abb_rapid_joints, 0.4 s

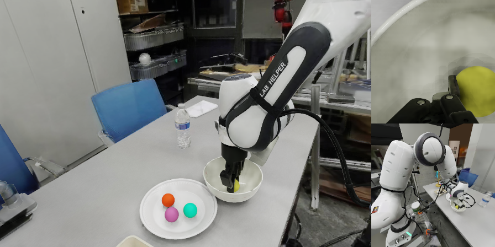R joints -10 33 0 -123 0 155 -10, 555 -95 28, 0 0 -100, 0 100 0, 36. Camera 361 412 519, 51 -73 -45, -84 -55 -7
MoveAbsJ [-9.6,32.6,-0.2,-122.6,0.0,155.3,-9.9], vmax, fine, tool0;
g_MoveTo 36.4;

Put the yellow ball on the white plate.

MoveAbsJ [-9.9,30.9,0.0,-122.9,0.2,153.7,-10.3], vmax, fine, tool0;
g_MoveTo 17.7;
